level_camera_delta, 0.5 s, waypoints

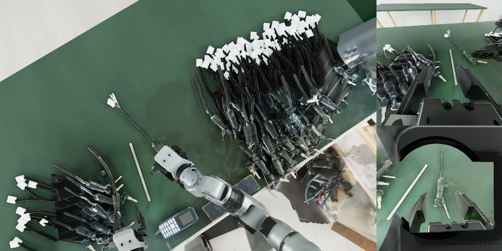R -68 934 53, -54 70 46, 65 0 76, 54. L -167 878 -104, -29 39 88, 95 -1 32, 49. Camera 992, 0 99 15, 100 0 0

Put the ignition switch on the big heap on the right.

R484541514500499500499 L500500499500500500501
